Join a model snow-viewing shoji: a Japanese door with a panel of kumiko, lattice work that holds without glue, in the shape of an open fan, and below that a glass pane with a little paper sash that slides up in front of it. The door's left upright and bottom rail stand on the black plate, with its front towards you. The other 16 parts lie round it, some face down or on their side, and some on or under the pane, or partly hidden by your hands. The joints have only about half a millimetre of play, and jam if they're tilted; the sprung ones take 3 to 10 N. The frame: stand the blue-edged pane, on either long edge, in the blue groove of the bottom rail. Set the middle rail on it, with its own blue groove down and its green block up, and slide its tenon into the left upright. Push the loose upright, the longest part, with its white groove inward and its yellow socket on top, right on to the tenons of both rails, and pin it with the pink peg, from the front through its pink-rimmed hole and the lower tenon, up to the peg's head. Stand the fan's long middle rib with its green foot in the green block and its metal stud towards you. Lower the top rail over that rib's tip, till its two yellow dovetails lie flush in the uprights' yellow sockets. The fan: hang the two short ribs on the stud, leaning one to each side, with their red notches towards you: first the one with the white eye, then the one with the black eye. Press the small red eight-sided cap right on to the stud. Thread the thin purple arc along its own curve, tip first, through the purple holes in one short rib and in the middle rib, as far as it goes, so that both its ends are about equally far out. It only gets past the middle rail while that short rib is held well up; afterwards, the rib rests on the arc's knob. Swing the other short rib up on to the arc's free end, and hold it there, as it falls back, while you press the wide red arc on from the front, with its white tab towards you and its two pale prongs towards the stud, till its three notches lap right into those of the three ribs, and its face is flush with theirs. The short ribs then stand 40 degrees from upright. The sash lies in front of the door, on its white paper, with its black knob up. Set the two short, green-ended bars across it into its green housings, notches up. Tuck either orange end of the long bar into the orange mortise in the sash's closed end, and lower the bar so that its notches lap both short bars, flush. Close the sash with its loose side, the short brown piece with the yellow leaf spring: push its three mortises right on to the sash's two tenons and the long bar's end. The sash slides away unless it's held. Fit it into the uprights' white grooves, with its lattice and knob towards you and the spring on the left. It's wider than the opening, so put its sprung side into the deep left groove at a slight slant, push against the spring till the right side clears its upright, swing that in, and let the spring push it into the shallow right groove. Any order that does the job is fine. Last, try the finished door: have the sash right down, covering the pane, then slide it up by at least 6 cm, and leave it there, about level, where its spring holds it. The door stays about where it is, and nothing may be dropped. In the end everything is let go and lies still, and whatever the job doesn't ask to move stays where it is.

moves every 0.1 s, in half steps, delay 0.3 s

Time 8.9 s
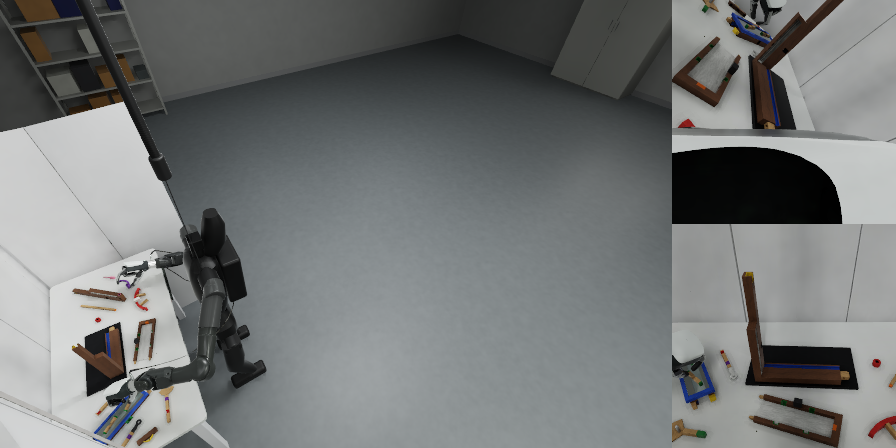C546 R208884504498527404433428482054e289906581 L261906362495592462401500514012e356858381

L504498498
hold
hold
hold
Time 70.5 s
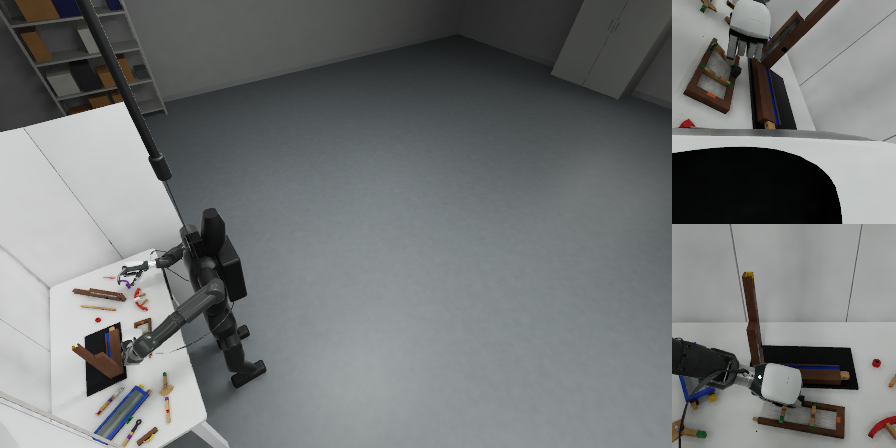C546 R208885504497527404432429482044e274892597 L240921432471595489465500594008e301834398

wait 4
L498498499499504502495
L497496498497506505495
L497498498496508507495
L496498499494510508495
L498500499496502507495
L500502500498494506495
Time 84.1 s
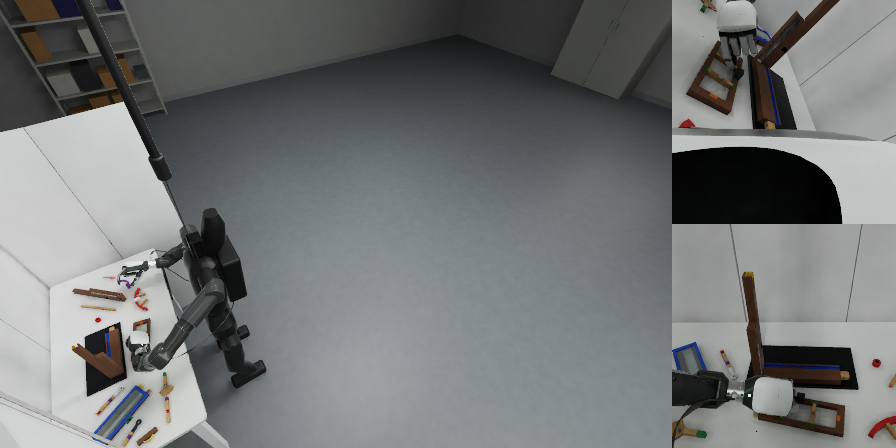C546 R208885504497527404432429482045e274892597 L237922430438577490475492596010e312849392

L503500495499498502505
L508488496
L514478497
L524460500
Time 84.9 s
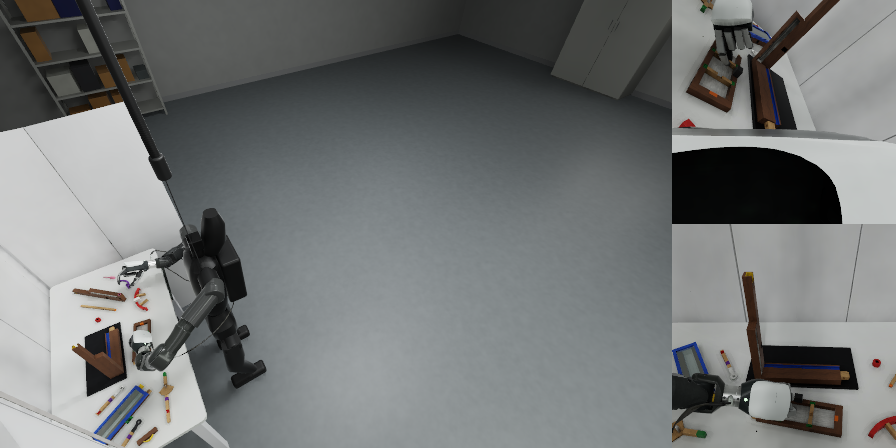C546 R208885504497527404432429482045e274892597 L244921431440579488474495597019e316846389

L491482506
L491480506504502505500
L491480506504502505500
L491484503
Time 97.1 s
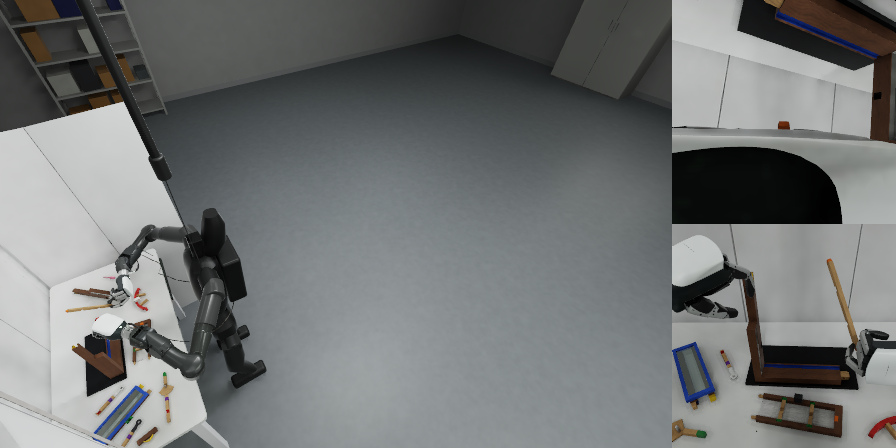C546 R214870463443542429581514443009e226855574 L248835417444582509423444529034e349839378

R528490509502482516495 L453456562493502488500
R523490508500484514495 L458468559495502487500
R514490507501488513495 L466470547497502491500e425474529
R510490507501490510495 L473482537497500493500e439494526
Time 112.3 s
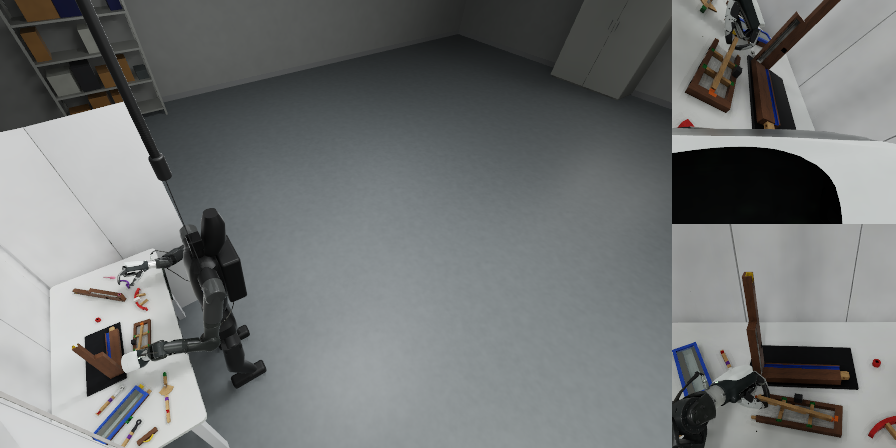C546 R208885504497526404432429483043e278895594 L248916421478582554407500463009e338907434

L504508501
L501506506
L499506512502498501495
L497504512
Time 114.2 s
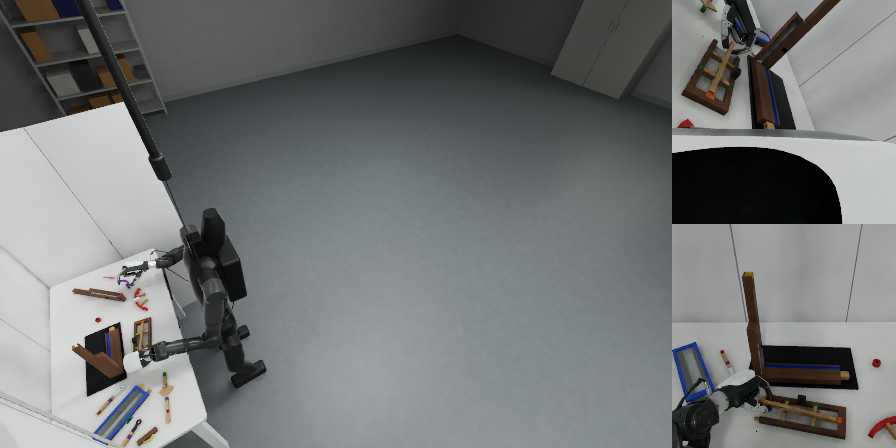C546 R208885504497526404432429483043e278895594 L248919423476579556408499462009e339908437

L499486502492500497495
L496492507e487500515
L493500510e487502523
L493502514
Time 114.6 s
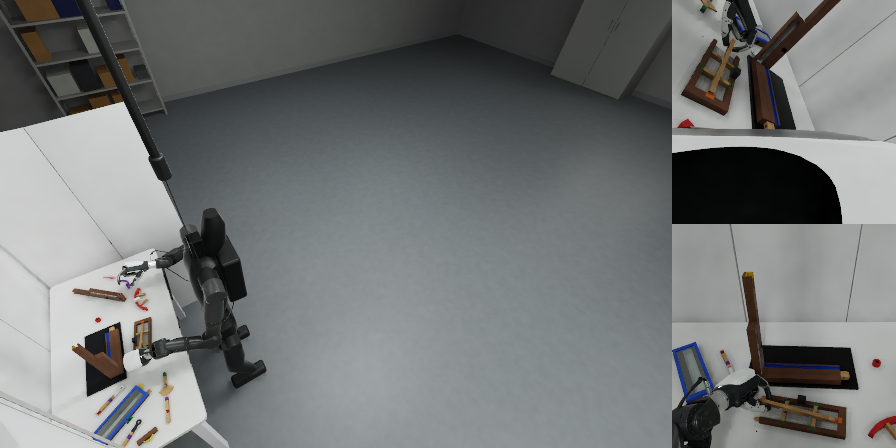C546 R208885504497526404432429483043e278895594 L248917424477582552408499461009e338908437

L497508512506500502495
L497512508508500503495
L499512504506500502495
L501506503
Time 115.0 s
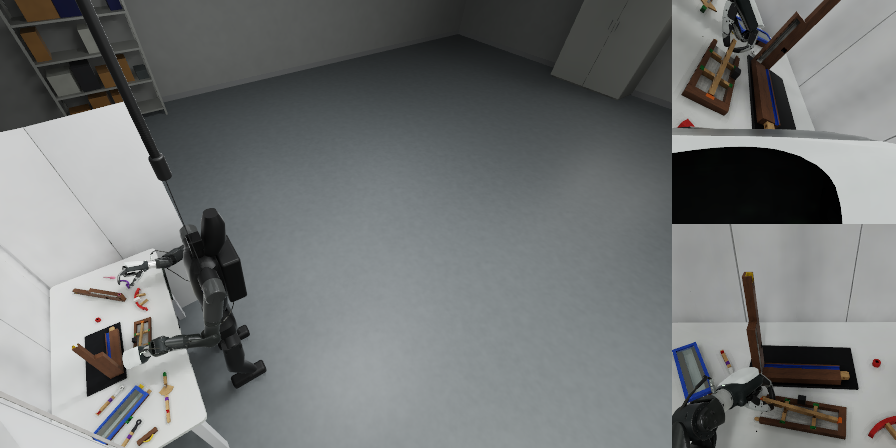C546 R208885504497526404432429483043e278895594 L247917426478583552408499461009e337908439

hold
hold
hold
hold
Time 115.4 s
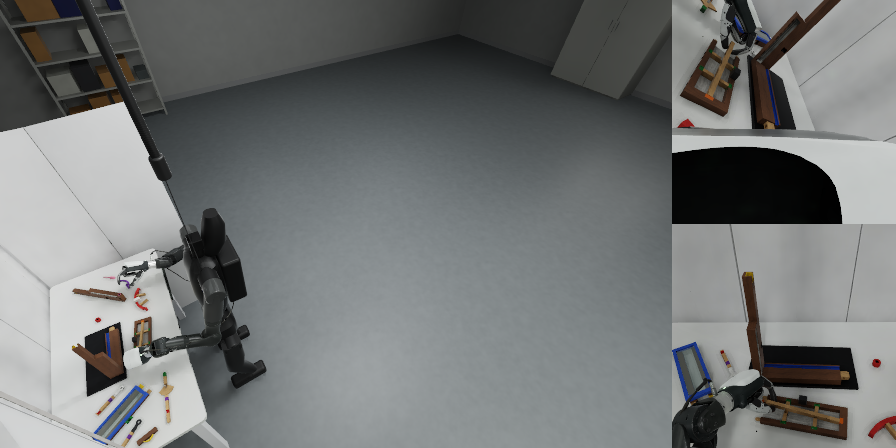C546 R208885504497526404432429483043e278895594 L247918426477581554408499461009e337909441

L503508502505498503495
L505516503509496504495
L502518501508500503495
L495512497506504502495
L498508496504500501495
L507506497503494499495
L503504495502498501495
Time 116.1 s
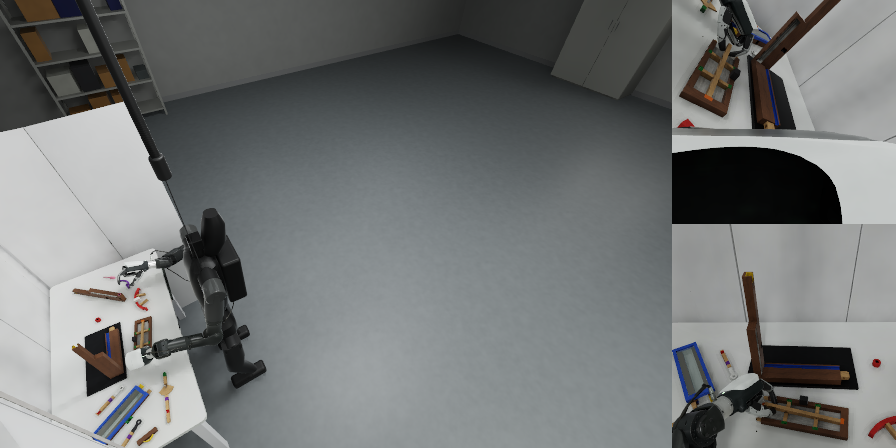C546 R208885504497526404432429483043e278895594 L247921427475577559408499462009e339909442

L497506493503502502495
L497510493506502502495
L502512494506500502495
L503508495
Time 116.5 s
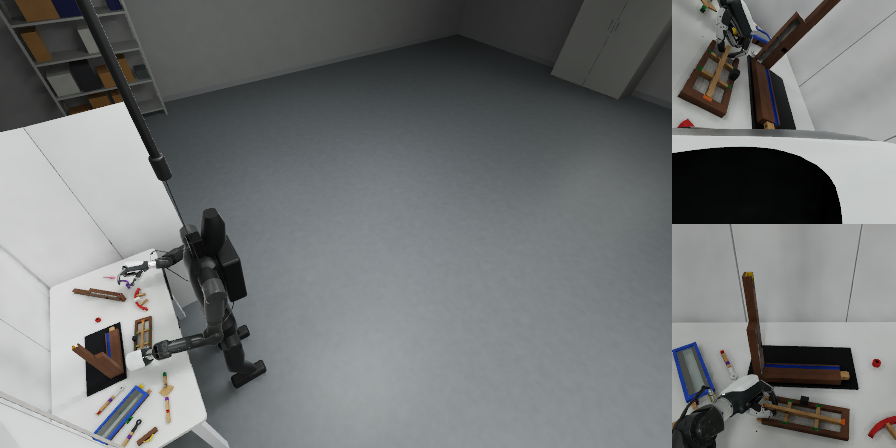C546 R208885504497526404432429483043e278895594 L247922428474576560408499462009e339909442

L503504495
L502502494
L501502496
L501502496
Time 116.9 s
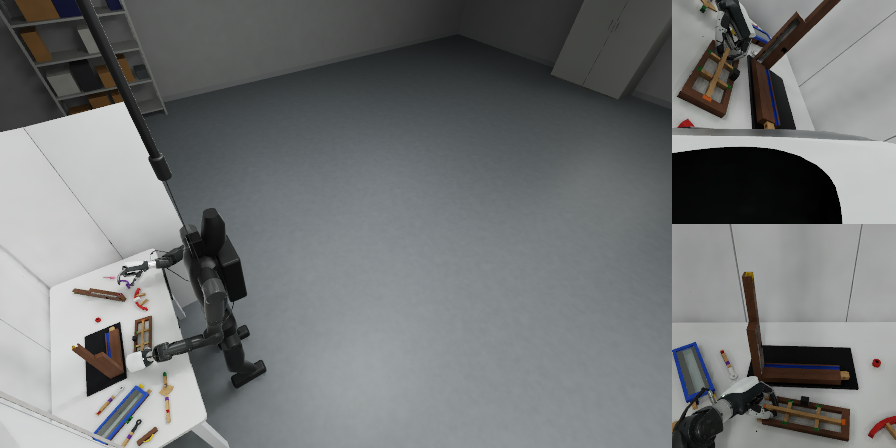C546 R208885504497526404432429483043e278895594 L247923427474574562408499462009e339909442

L501502496
L502502497
L502502497
L502502497
L502502497
L501502498500498500514
L501500498500498500505
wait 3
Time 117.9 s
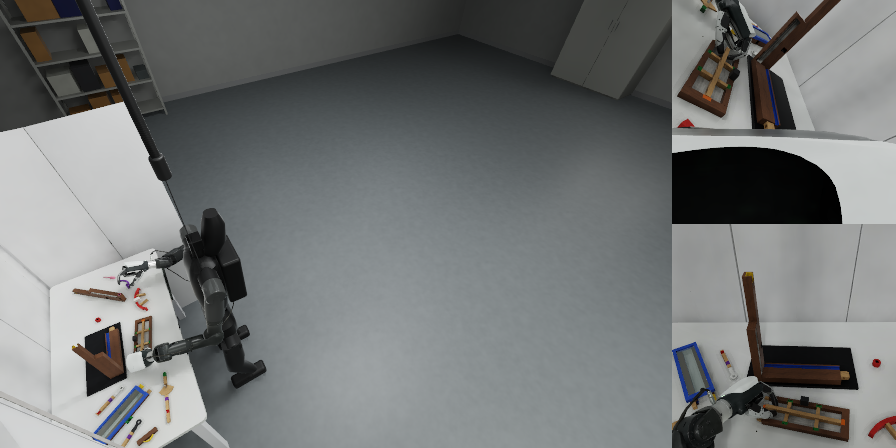C546 R208885504497526404432429483043e278895594 L247923427473573562408499462010e340909442

L500496500500502500513
L500492500500502500513
L498492499499502502509
L497494501499502502505
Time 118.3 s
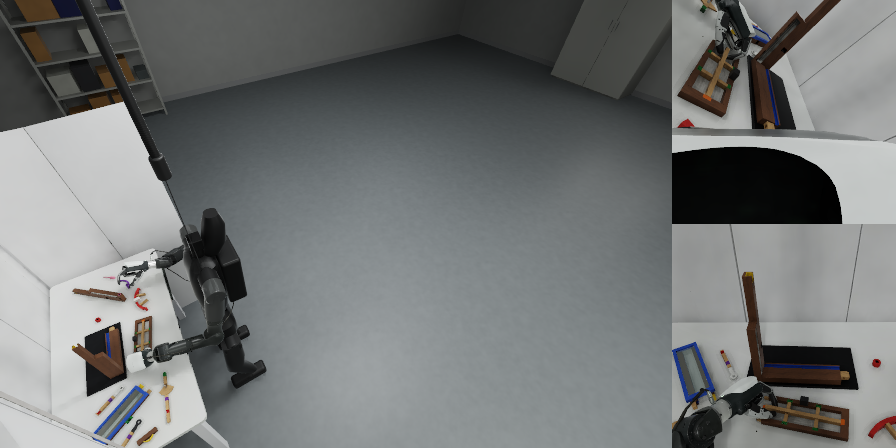C546 R208885504497526404432429483043e278895594 L247923427473574562408498461012e340909442

L497486501
L498474499500500500505
L500456500500500500505
L496436499
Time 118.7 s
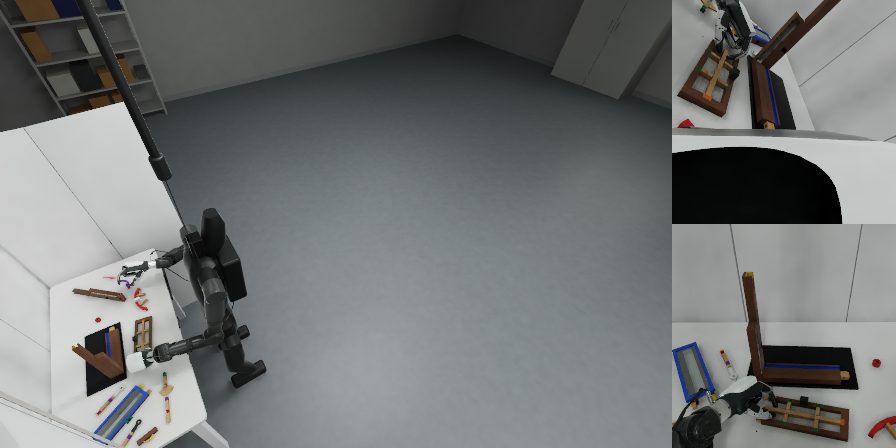C546 R208885504497526404432429483043e278895594 L247923427473574562408498462015e339909442

L493450500
L493472500
L496490502
L497494501
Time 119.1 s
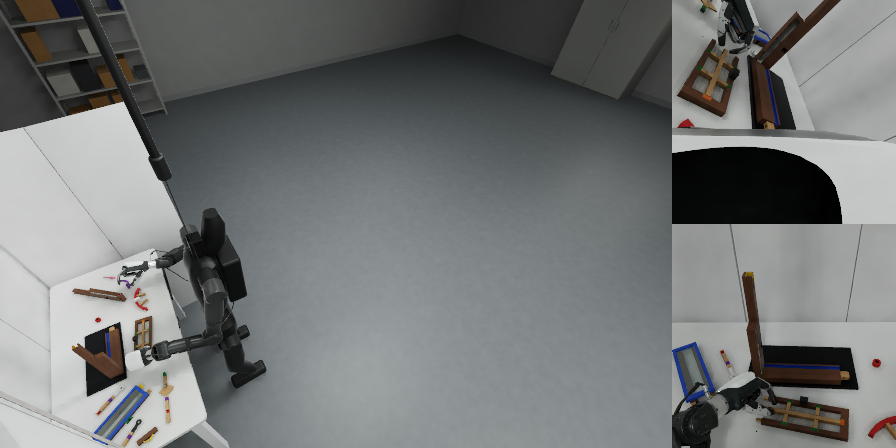C546 R208885504497526404432429483043e278895594 L248915427473574562408499461016e338909441

L496496502
L499496502
L499496502
L499496502
L499496502
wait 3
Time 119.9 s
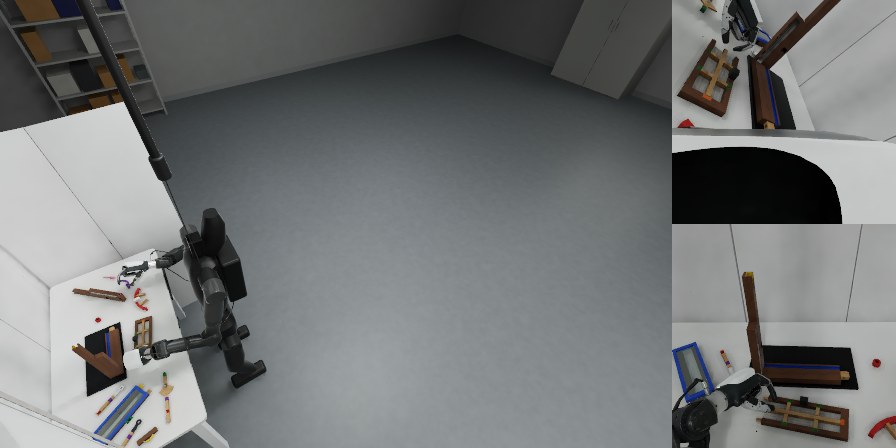C546 R208885504497526404432429483043e278895594 L247914426473574562408498461016e337908440

hold
L508476484492500502500
L517450471483500503500
L526446450471500507509
L533458437466498508509
L526480450473498504507
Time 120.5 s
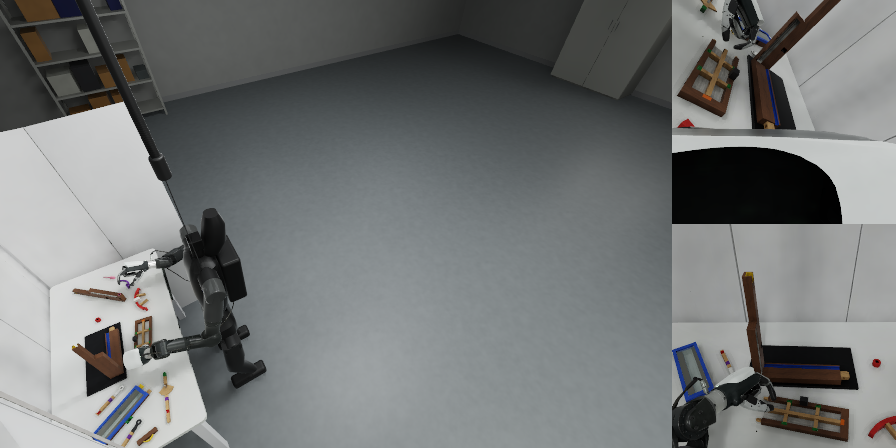C546 R208885504497526404432429483043e278895594 L249910425473576559408497462016e338908438

L529484454472500503510e538492458
L535482449466502504510e548488450
L543480440460502502511
L547482438461502500509
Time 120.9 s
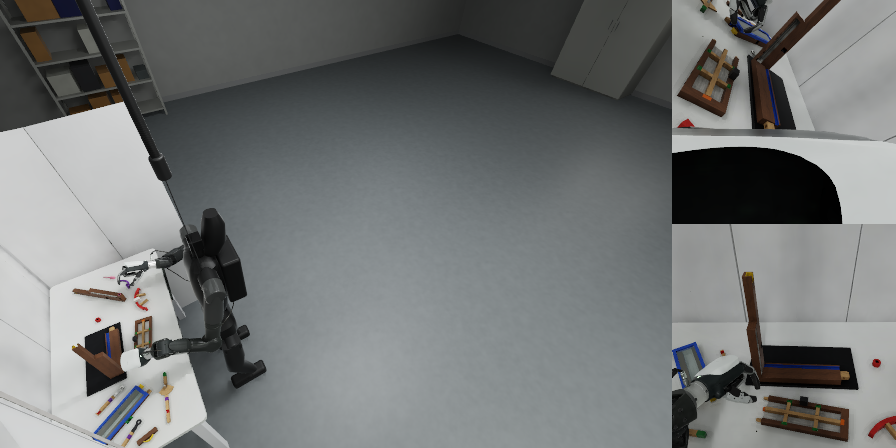C546 R208885504497526404432429483043e278895594 L253904416469584545408486463024e342906430

L545480444460502499511
L544480445460502499510
L540480452461506498512e559472448
L539482454461506498509e560468447
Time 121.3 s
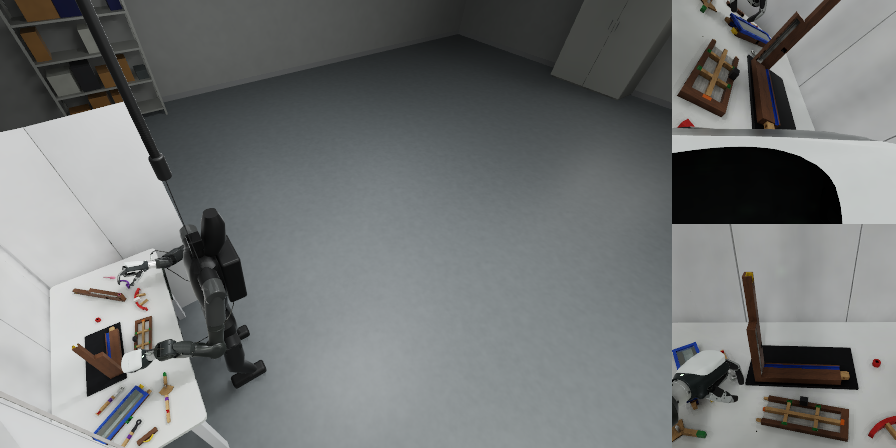C546 R208885504497526404432429483043e278895594 L261899405468592523408476469034e350903422

L540482452460508495511
L539482456460508495509
L534482457460508495511
L530484460463510494510
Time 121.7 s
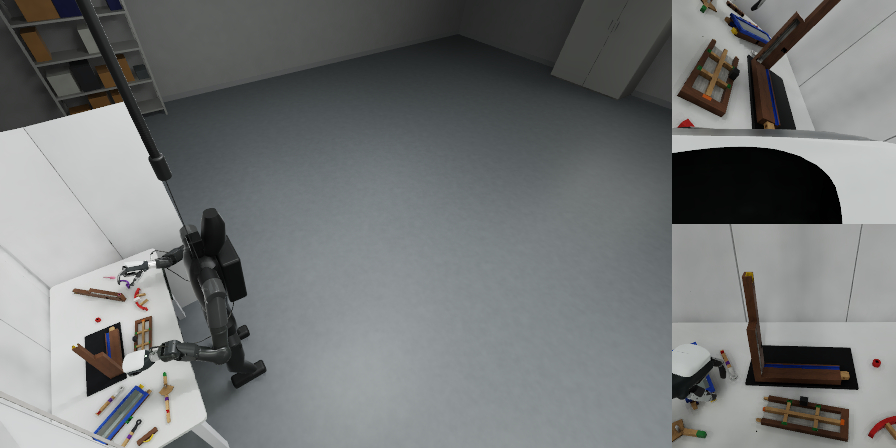C546 R208885504497526404432429483044e278895594 L267894397469595500407470480044e359899414

L525486459464510493513
L523488455464510493510e550448451
L517488453464510493513e550440447
L517490446461510490510
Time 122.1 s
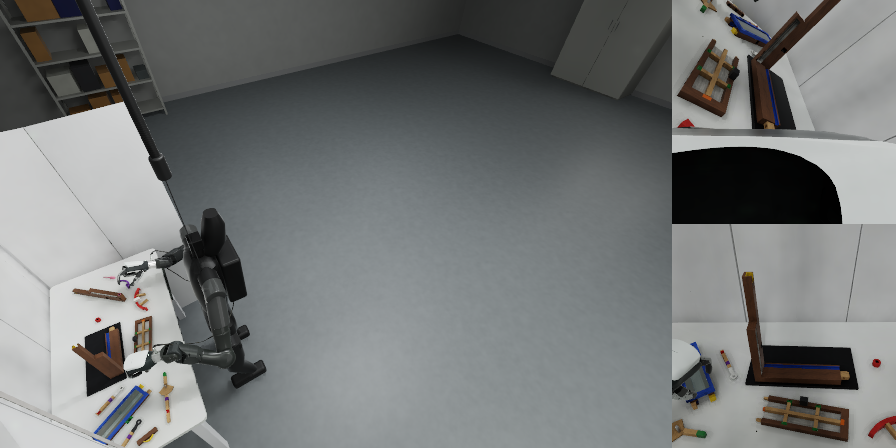C546 R208885504497526404432429483044e278895594 L272890389470593478405468493055e367893407

L511492437462510491514
L503496439464512493511e527438456
L494502431465510491515e520434453
L492502420463510490512
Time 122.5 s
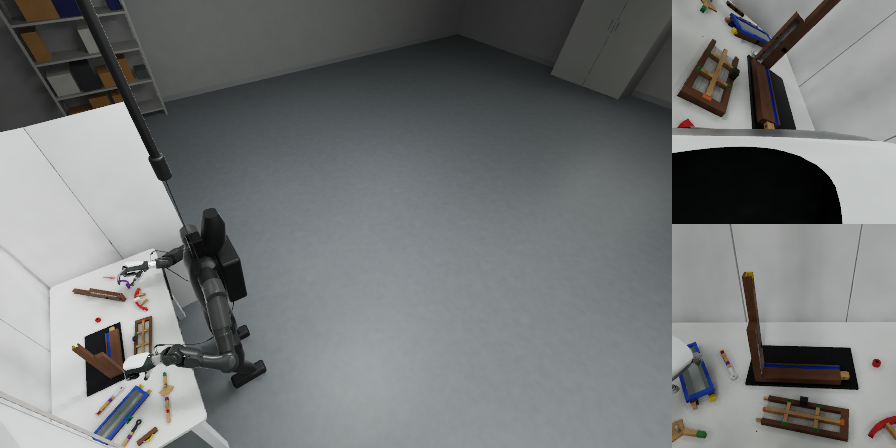C546 R208885504497526404432429483044e278895594 L274887381471586458404471508068e373884399

L494500441477506494508
L487508448484508494513
L478520444481512492512e485452468
L475522440481510492507e481446463
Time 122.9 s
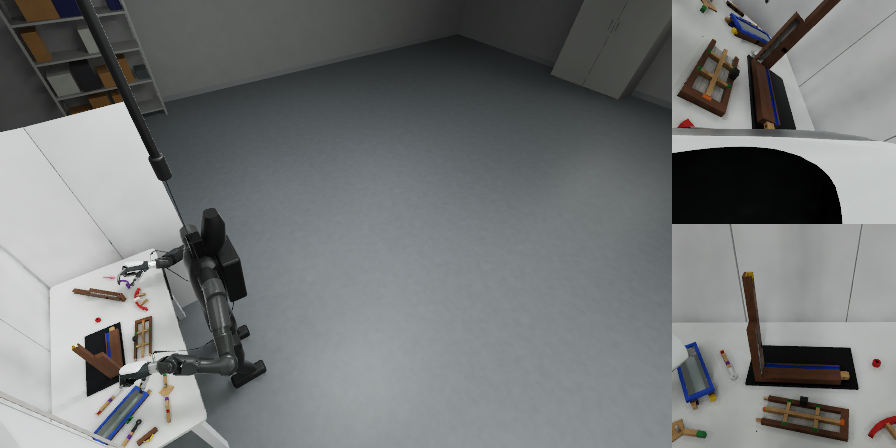C546 R208885504497526404432429483044e278895594 L272888368471577443404478518079e375875392

L474520434481508492500
L464520435484510492500
L459530446487512491500
L453540459492514490500e435470478
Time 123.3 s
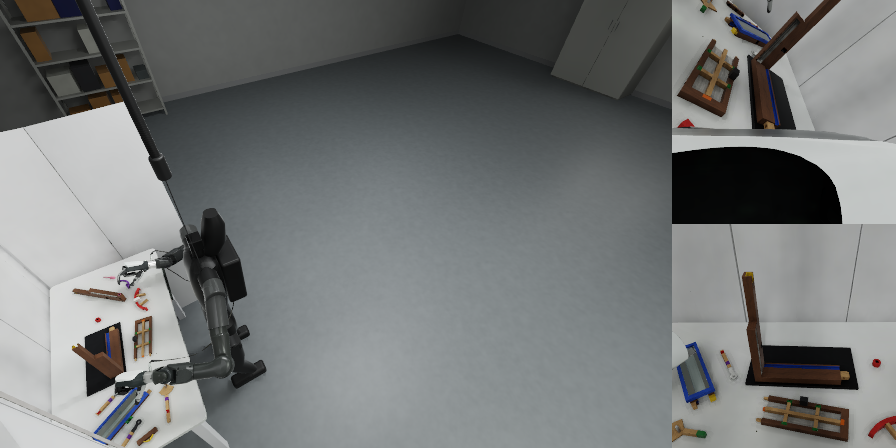C546 R208885504497526404432429483044e278895594 L267893359469571437405485529088e371869388

L450542471498514489500e432468479
L455528470496512492500
L460510473497508498500
L467518488501506496500
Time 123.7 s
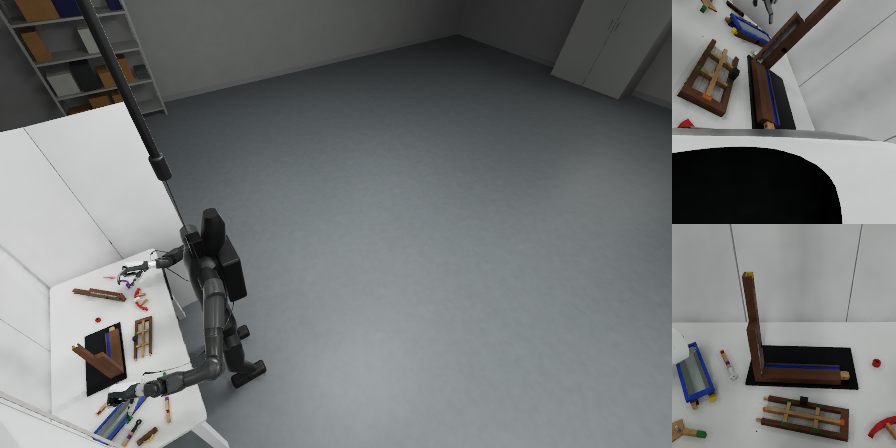C546 R208885504497526404432429483044e278895594 L261903351470570436408495539088e362865385

L474528499502506494500e460484495
L479526503502506497500e467480495
L482512498
L484506494500502500500
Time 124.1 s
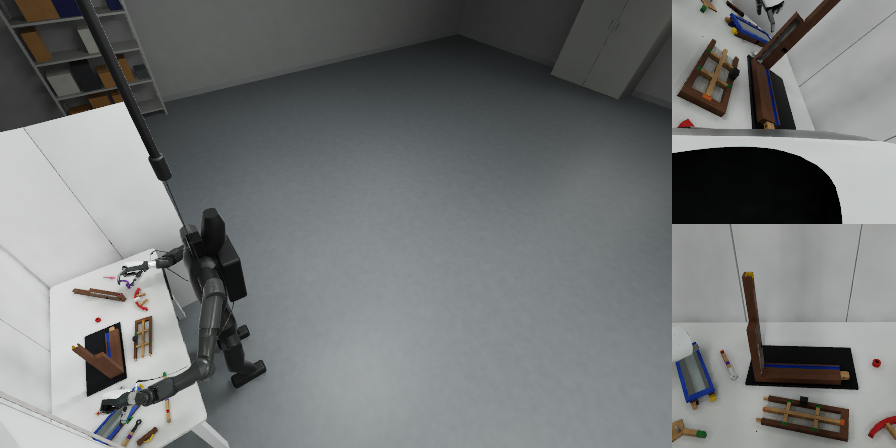C546 R208885504497526404432429483044e278895594 L256906347469570436409498542088e353862383

L484510499
L486514503
L488518504501504498500e477488499
L489514505e479484495
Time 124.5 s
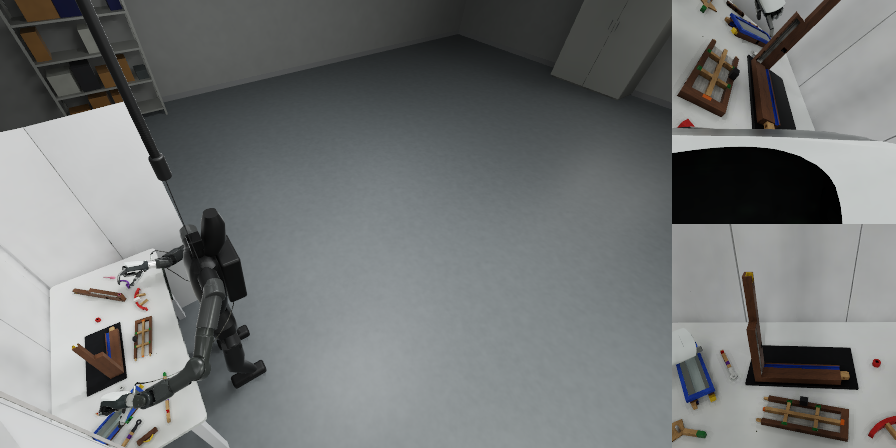C546 R208885504497526404432429483044e278895594 L254908345468570436410499543088e349860383

L493502500
L492494497
L494496501
hold
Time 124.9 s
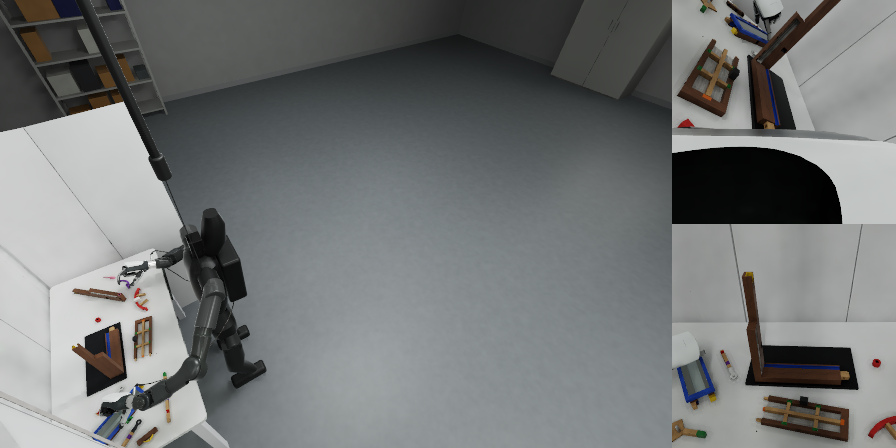C546 R208885504497526404432429483044e278895594 L253911346468571437411500545088e346859383

L498502503
hold
hold
hold
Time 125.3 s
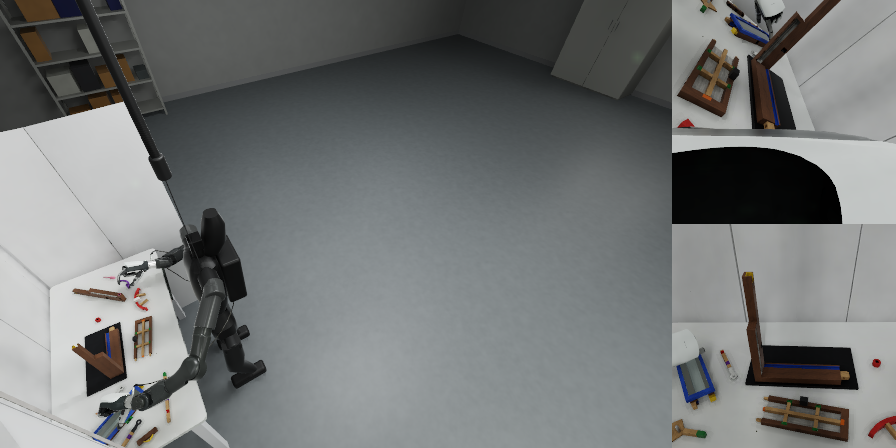C546 R208885504497526404432429483044e278895594 L252910345468570436411500545088e346859382

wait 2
L498502499497500491500
L497504498492500483500
L491504503492500480500
L486502507491502482500
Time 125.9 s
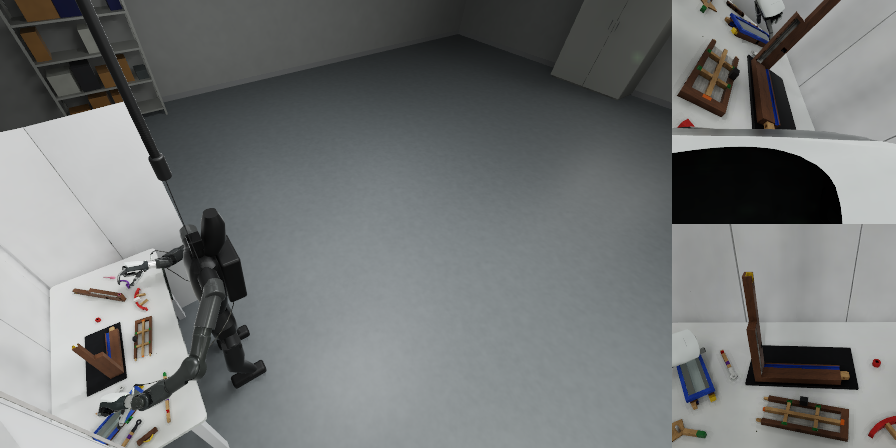C546 R208885504497526404432429483044e278895594 L252910346468571437411501545088e345858382

L486502507489504481500e466468496
L486504503490502479500e462462496
L486500495491502489500
L484498494
